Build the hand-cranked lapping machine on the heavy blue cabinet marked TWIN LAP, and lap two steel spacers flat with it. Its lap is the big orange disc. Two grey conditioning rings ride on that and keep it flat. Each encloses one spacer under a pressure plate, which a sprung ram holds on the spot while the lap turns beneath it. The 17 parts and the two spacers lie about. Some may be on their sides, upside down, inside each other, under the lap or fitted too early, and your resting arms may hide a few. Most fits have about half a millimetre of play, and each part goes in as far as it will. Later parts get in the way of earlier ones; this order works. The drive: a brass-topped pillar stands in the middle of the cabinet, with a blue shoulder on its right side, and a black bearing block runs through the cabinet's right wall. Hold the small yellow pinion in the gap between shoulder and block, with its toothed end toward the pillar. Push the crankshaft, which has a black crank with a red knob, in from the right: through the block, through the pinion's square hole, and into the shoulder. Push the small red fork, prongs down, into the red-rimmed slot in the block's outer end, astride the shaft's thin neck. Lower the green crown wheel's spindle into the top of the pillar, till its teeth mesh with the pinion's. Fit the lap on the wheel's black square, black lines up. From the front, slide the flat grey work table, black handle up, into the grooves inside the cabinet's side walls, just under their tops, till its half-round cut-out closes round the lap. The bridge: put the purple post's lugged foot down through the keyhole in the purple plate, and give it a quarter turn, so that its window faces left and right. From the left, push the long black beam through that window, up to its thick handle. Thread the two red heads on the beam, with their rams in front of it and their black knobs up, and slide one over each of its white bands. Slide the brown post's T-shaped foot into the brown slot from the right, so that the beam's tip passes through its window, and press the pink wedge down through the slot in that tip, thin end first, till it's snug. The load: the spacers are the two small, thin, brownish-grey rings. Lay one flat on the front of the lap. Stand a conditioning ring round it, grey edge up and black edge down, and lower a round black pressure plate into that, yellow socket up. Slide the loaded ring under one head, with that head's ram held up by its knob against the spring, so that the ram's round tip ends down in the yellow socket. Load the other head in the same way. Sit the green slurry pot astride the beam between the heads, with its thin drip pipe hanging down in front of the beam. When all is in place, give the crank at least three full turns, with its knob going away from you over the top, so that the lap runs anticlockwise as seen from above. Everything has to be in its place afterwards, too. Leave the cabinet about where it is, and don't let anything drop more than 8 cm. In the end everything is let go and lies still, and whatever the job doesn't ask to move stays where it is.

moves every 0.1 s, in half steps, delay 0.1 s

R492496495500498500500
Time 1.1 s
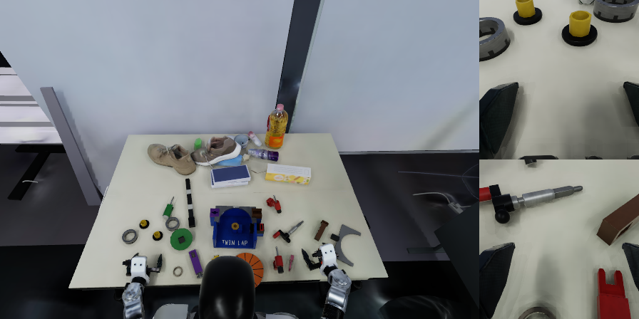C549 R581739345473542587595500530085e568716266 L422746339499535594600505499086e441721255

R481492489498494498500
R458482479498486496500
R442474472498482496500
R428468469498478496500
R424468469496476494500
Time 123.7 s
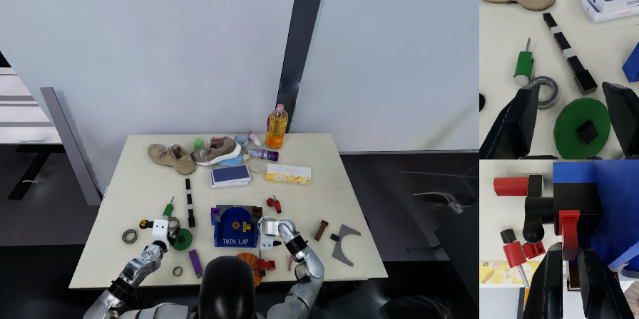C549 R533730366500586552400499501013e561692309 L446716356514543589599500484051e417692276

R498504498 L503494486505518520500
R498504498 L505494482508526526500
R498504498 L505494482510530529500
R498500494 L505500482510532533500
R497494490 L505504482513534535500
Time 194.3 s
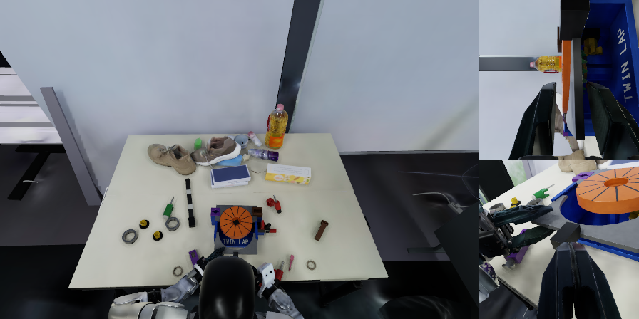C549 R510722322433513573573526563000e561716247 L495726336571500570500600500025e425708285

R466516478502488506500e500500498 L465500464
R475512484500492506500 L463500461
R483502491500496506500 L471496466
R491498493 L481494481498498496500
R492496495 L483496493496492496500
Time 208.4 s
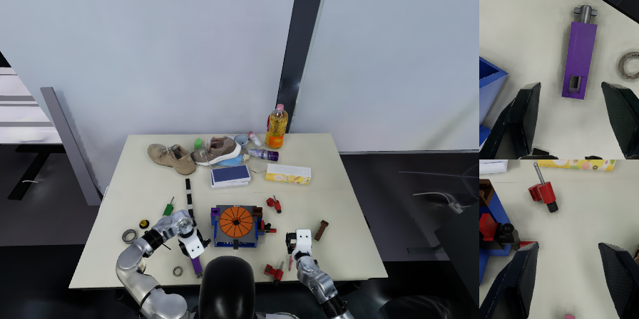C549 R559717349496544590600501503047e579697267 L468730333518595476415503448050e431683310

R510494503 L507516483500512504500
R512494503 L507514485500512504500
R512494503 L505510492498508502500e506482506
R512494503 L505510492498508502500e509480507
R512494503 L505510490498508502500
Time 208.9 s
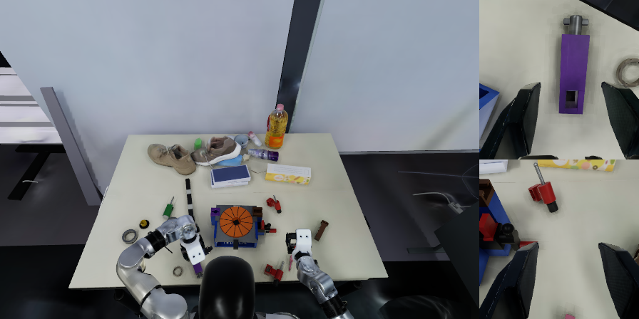C549 R559717349496544590600501503047e579697267 L468733331512596475411500455050e431682311

R512494503 L505516484496506502500
R512494503 L505508490
R512494503 L506504496
R512494503 L504500498
R510496503
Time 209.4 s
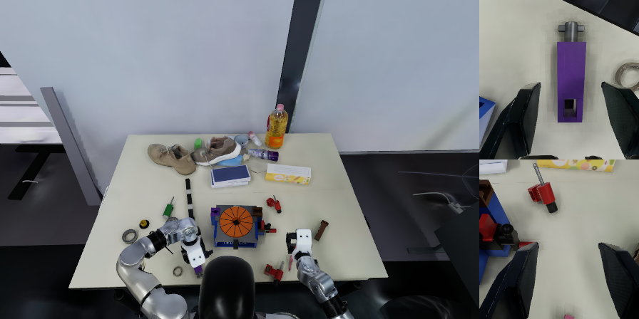C549 R559717349497544590600501503047e579697267 L468735329510596473409498458050e432681311

R506498502
hold
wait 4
L504506500
L504510498502500500500
L504522496506500500500
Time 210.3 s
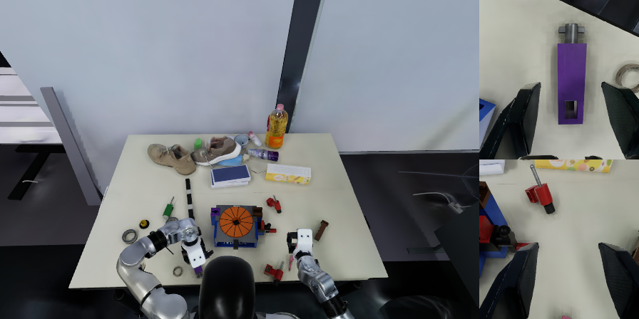C549 R560717349498544590600501502047e579697267 L469736329510596473409498458050e432681311

L501532490506500500500
L499540490
L499540490504500500500
L501536492e502506502
L501532492
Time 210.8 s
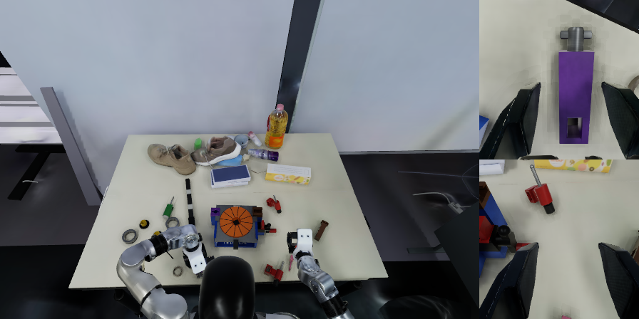C549 R560717349498544590600501502047e579697267 L469742327511597477409500458050e431683311

L500524494
L500516496
L500510496
L500506498
L498504498500500500460
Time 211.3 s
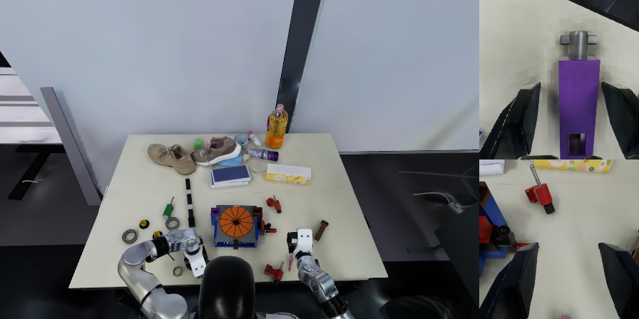C549 R560717349498544590600501502047e579697267 L470746326511597477409501459050e432684311

L498504496500500500460
L498504496500500500465
L498504496498498500474
L498504496498498500474
L498504496498498500474
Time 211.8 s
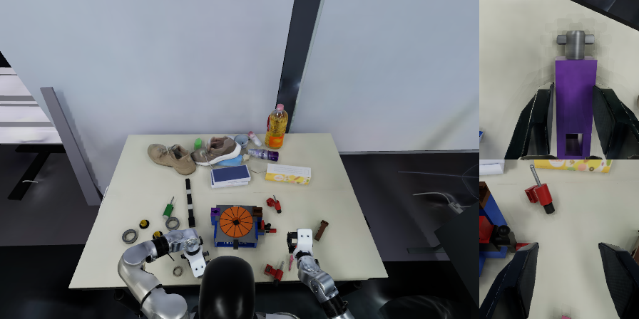C549 R560717349498544590600501502047e579697267 L470746326511597478409501459028e432684311

L498504496
L498504498
L498498498
L498494496
L498480496
L500466498
L504456500
L504456498
L504466498
L504474498
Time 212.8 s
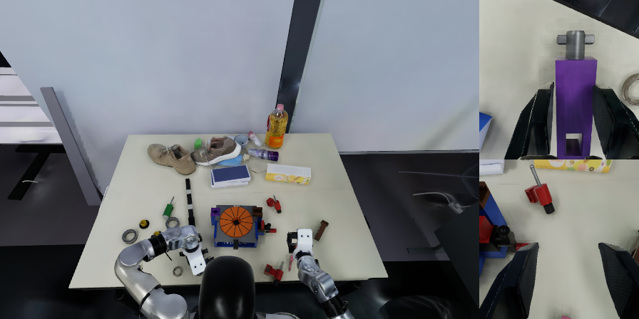C549 R560717349498544590600501502047e579697267 L469740326510597478409500459028e431681310

L504484498
L502492500
L502496500
L502496500
L502496500
L502496500
L502496500
L502496502
L502496502
hold
L502496500
L502496500
hold
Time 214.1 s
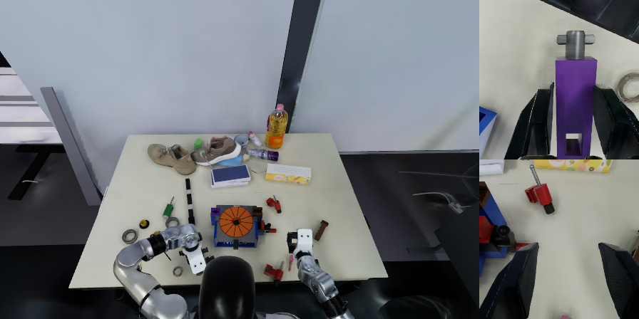C549 R560717349498544590600501502047e579697267 L470737326510597477409500459028e431679310

hold
L495490492
L491484485
L479466463
L470452448
L457436431
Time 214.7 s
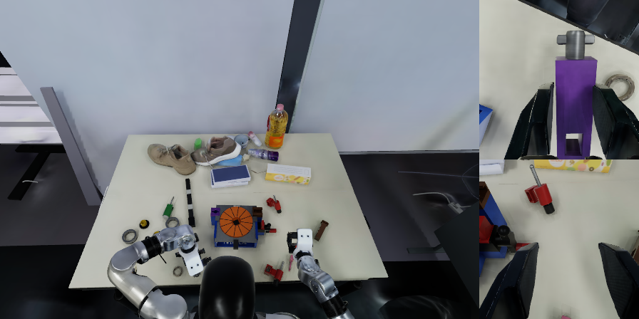C549 R560717349498544590600501502047e579697267 L467734324511597478409501458028e428677307

L454430419
L447432426496502498490
L445440438496500498490
L451458461496492498490
L457472481496484498490
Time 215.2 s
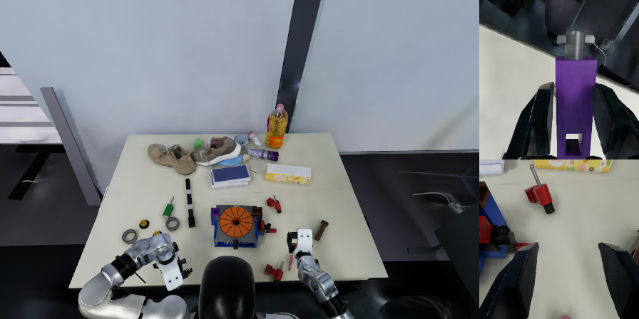C549 R560717349498544590600501502047e579697267 L454718309511597480411501455028e421668286

L468490500496470498490
L475498510496460498490
L483506511496454498490
L485508511496450498490
L485508511496450498490
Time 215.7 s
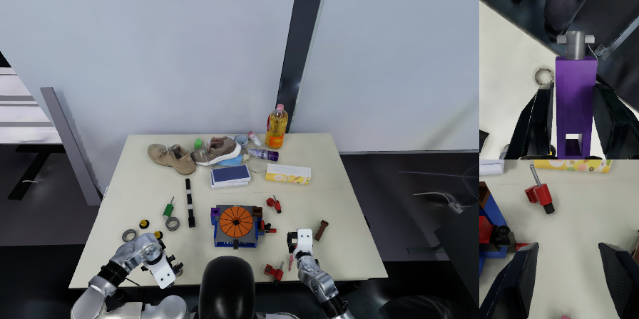C549 R560717349498544590600501502047e579697267 L448715310516597483423502436028e421666278

L485508511496450498490
L485508513496448498490
L485510513496448498490
L487514517494450498490
L487518519494450498490
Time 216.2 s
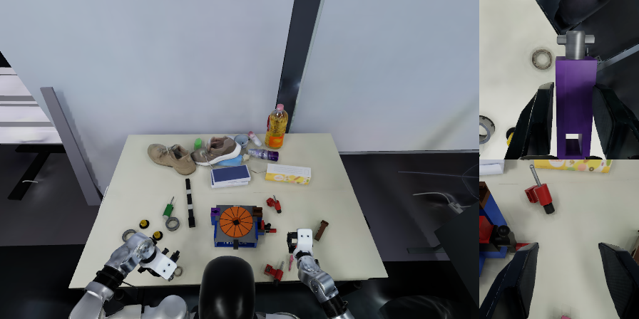C549 R560717349498544590600501502047e579697267 L446715313521597490448503415028e421666275

L492526531496450498490
L495532538496448500490
L500542550496450500490
L500548558496448500490
L501552564496452500490
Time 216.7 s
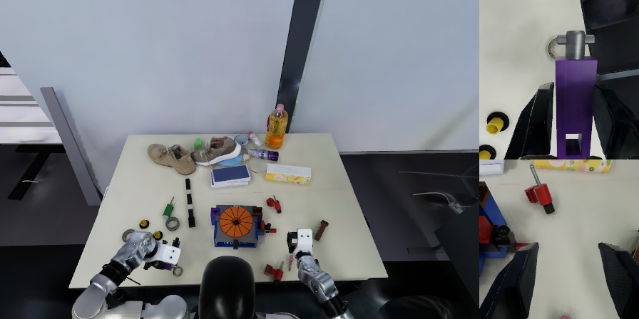C549 R560717349498544590600501502047e579697267 L446721322525597498483502401028e421667281

L501554566498454502490
L498546554498462502490
L500548554498466502490
L500550556498466502490
L502550556498468502490e514546553
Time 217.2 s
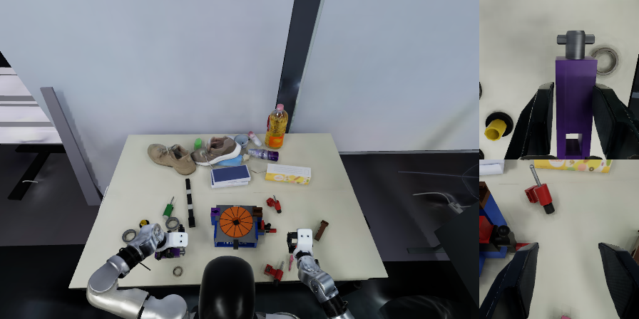C549 R560717349498544590600501502047e579697267 L449731335525597504509501400028e422672294

L497546546498474504490e513546541
L497532546504480504490
L495520546508484503490
L492518531504488504490
L491520519502492504490
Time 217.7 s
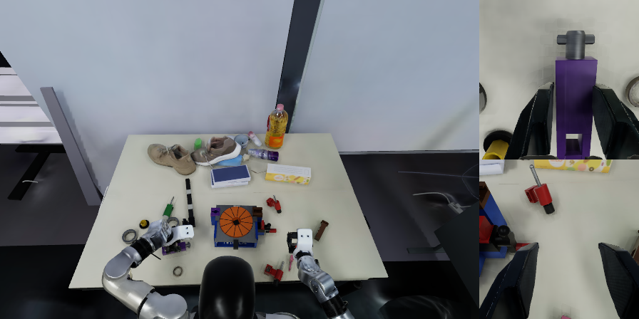C549 R560717349498544590600501502047e579697267 L451740343525597506525500403028e425680303

L493520511500494504490
L492522507
L492518507
L490518505
L490518503
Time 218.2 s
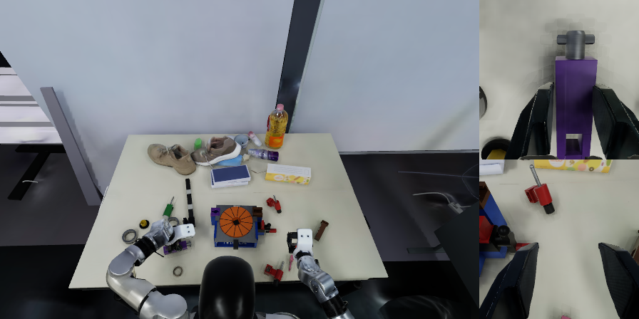C549 R560717349498544590600501502047e579697267 L452743345524597507528499404028e426682305

L492518501
L492514501
L492512501
L492510501
L492508501
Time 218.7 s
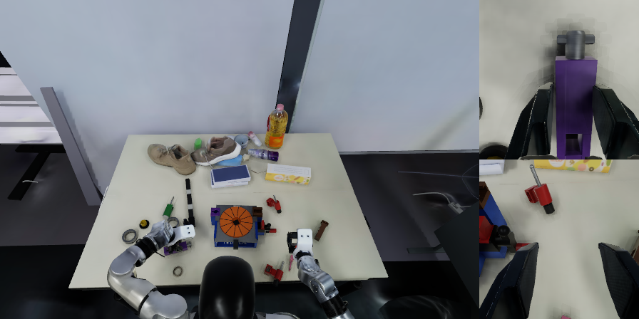C549 R560717349498544590600501502047e579697267 L452745345524597507528500404028e426683305

L492506501
L492506501
L492506501
L490506501
L492506501
L492504501
L492504501
L492504501
L492504501
L492504501
L494504500
L494504500
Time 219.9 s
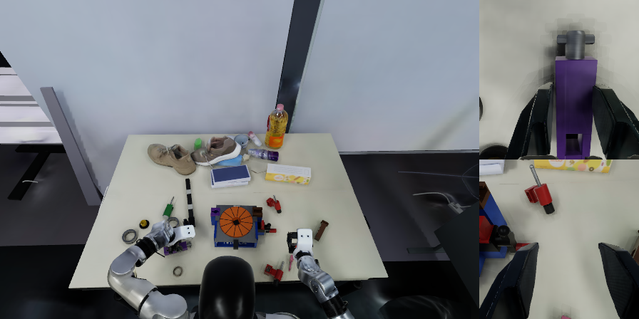C549 R560717349498544590600501502047e579697267 L451746346524597507528500404028e426683305

L494504500
L494504498
L494504498
L496504498
L496504498
L496502498
L496502498
L494502500
L494502500500500502520
L494504500500500502520
L496502500502500502517
L496502500
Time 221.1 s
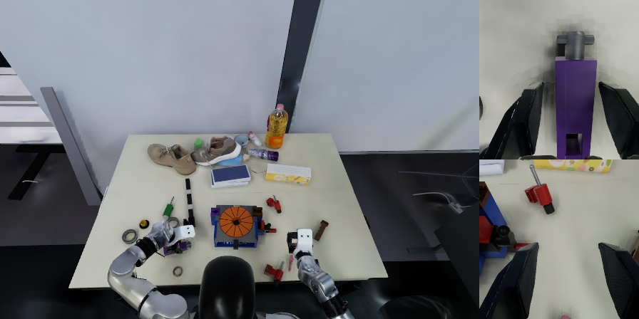C549 R560717349498544590600501502047e579697267 L451746346524597507528500404046e426684305

L496502498
L494504498
L496504498
L496502498
L496502498
L496502498
L496502498
L494494498
L492486497
